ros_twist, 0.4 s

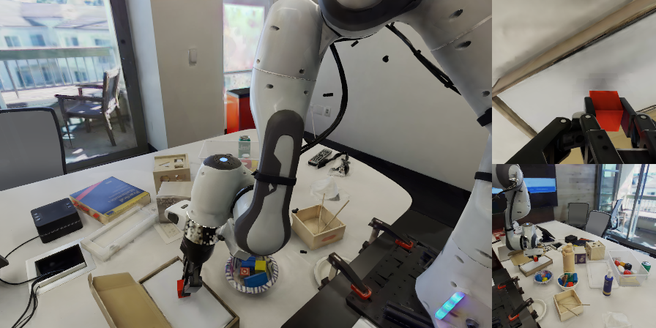R 435 348 85, 12 24 -96, -90 45 0, 29. Camera 30 523 648, 66 -58 -47, -65 -76 2

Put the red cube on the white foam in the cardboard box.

twist: {linear: {x: 0.003, y: 0.001, z: -0.044}, angular: {x: -0.01, y: 0.01, z: -0.01}}
gripper: {position: 0.000}
